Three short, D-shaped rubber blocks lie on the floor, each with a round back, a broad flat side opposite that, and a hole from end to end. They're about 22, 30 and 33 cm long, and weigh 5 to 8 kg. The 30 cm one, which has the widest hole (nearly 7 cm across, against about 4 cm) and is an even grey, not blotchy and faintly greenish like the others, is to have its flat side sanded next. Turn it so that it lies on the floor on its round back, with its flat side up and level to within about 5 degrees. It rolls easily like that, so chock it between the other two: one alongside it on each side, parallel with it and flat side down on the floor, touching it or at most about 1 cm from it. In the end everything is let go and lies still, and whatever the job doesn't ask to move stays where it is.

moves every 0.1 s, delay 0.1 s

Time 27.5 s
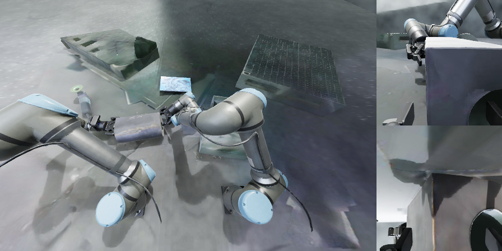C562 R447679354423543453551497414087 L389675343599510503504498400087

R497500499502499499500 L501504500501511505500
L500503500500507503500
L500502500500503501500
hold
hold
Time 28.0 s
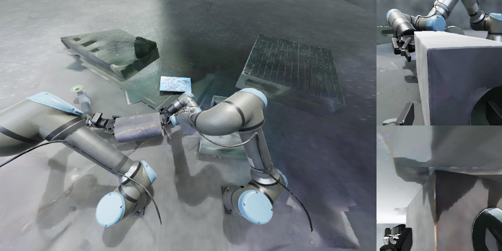C562 R447678354424545453552499415087 L389676343599515492492498400087

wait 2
R501502499 L500501502
R501503498 L500501502
R501503498500499500475 L500501502501500500471
R500502499500499500475 L501501501501500500471
R500501500500499500476 L500500500500500500471
R500501500500500500493 L500500500500500500486
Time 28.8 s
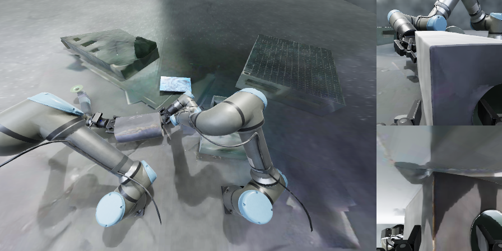C562 R447679353425545452553499415066 L389676344599514493493499400065

hold
hold
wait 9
R499499501 L500500499
L500499499
L501499499
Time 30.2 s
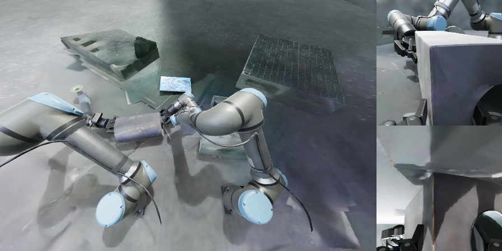C562 R447679353425545452553499415062 L389676344599514492493499400058

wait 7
R500500500500500500493 L500500500500500500494
R500500500500500500493 L499500500500500500494
R500500500500500500494 L499500500500500500494
hold
hold
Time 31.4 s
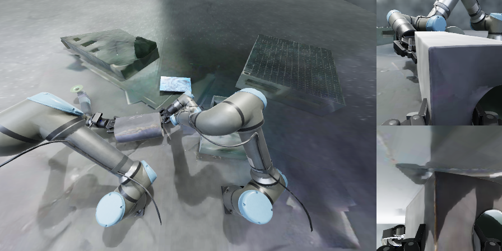C562 R447679354425545452553499415057 L389676343599514492493499400052

hold
hold
hold
hold
hold
hold
hold
hold
hold
R500500500500500500493 L501501500500500500493
R500500500500500500493 L501500500500500500493
R500500500500500500493 L500500500500500500493
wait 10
R500499499501500500490 L501500499501500501490
R500498498503500501490 L501499498503500501490
R501497496506500501490 L501497496505500501490
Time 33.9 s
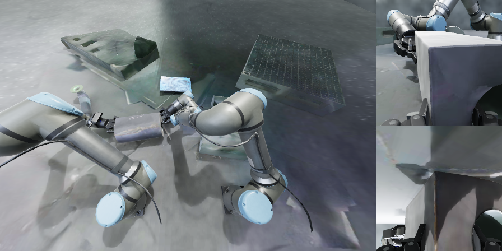C562 R447679354425545452553499415057 L389676343599515493493500400051

R501495495507500502490 L502496495507500501490
R501494494509500502490 L502496494509500502490
R500493494510500502490 L502495493510500502490
R500492493511500502490 L503494493511500502490
R500491493511500503490 L503494493511500502490
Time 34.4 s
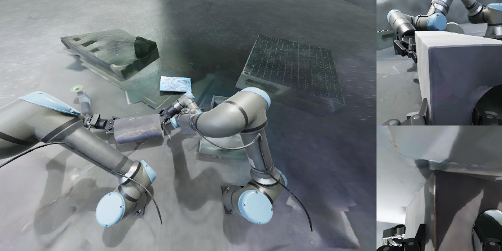C562 R447677351423549459553511416057 L390674341598518495493512401051

R500491492511499503490 L503494492511500502490
R499490492511499503490 L503494492510500501490
R499490492511499503490 L503494492510500501490
R499490492511500504490 L504493493510500501490
R499489492512500504490 L504493492510500502490
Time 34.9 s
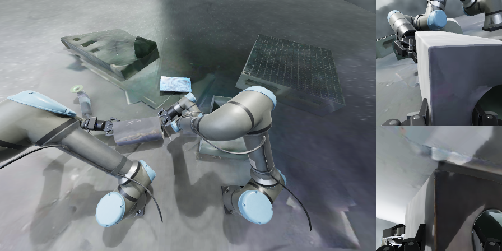C562 R447675348422553467552526419057 L390672337598521498493528404051

R499488492512500503490 L504493492510500502490
R499488494511499503490 L504492493510499502490
R499487497510497503490 L504491494509498501490
R501485502510496504490 L508489497509497501490
R504484505511496503490 L510488500509497502490
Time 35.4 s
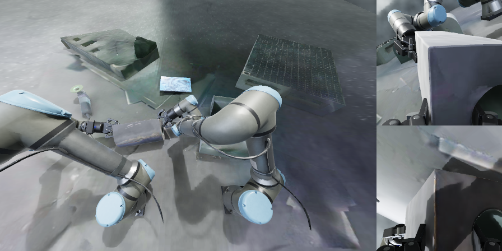C562 R448672346421555474552541425056 L391670334597523503493543410051

R510481508511497504490 L516486504510498502490
R500500500500500500490 L500500500500500500490
R500500500500500500490 L500500500500500500490
R497502497 L496502498
R497502497 L496502498
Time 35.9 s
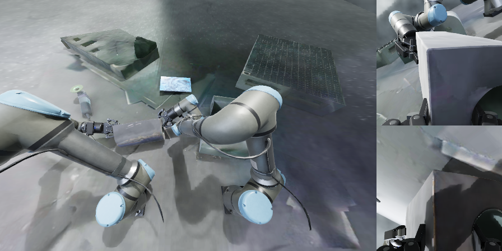C562 R448673347420555475552541425057 L392670334597523506494546411051

R493505495 L496502498
R490507492 L497501498
R486510490 L493504496
R488509490 L495503497
R482512487 L495503498
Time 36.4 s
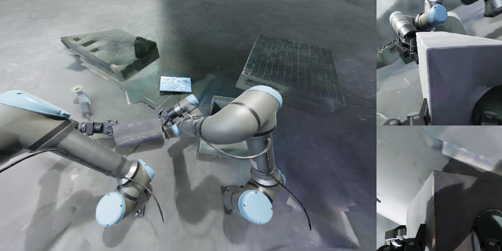C562 R449673347420555475552541425056 L391670335597523506495546411051

R480512487 L491505496
R479513486 L492504496
R478513485 L489507495
R471518481502499500495 L490506496
R476516481501499500494 L487508494
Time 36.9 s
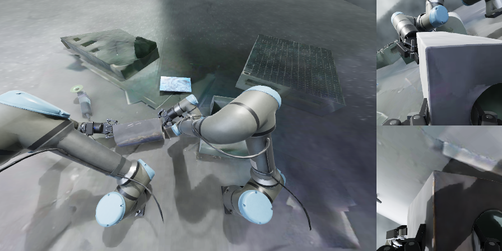C562 R449673348420555475551540424055 L390670335597522507496545411051

R471519480502499500495 L490507494
R474517480501498500495 L491506494
R465522478502498500537 L493505495500501502536
R467521478502498500537 L493506495501501502537
R500500500500500500534 L500500500500500500536
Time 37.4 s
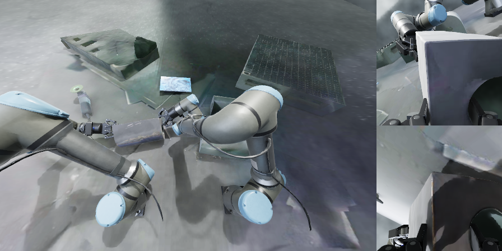C562 R451672349420555476551540424060 L389671335597522507496546411056

R500500500500500500522 L500500500500500500527
R530486515498501499507 L505495504499499498515
R509495502 L501498501
hold
hold
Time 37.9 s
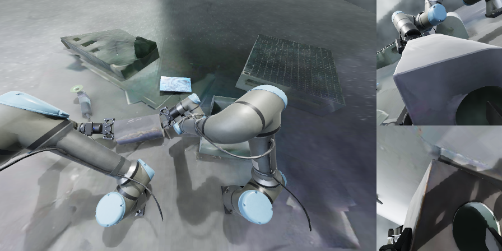C562 R452672349420555475551540424088 L389671335597521507496546411087

hold
R499499500499498501500 L501500500
R497500500499496501500 L502500500
R494501500498494503500 L503500500501501501500
R492502498498492504500 L505500499
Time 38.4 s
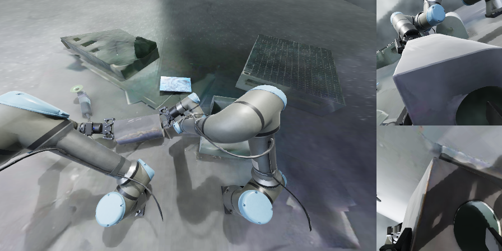C562 R451671349421554472553540425088 L389671335597522507496545411087

R491502497499492506500 L507500497504501501500
R490502495500491507500 L508500496505501501500
R491501494502492508500 L508499494508502502500
R491499492503492509500 L508499493508501502500
R492498490504493509500 L509498491510501502500
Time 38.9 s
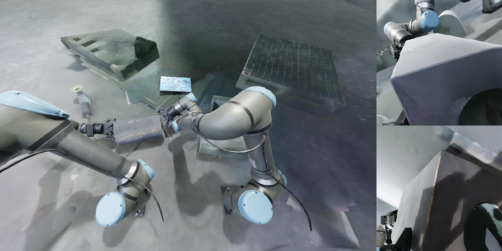C562 R447672347420546462558545432088 L392671334597523507494552415087

R492497489505493509500 L508499491510501503500
R494496488505493509500 L507498490511502503500
R495495488505493509500 L507498490511501503500
R497495488505493508500 L506498489511501503500
R498495488505493508500 L506498490511501503500
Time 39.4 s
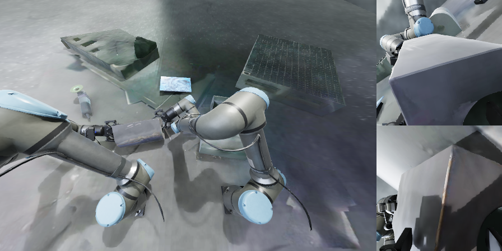C562 R444669341418537456558558443088 L395670330596526509490565425087

R501495487505493508500 L504498489511501503500
R502494487505493509500 L504498489511501503500
R503495487506492508500 L503498488511501503500
R503494487506492508500 L503499488511502503500
R504493486506492508500 L504499488511501503500
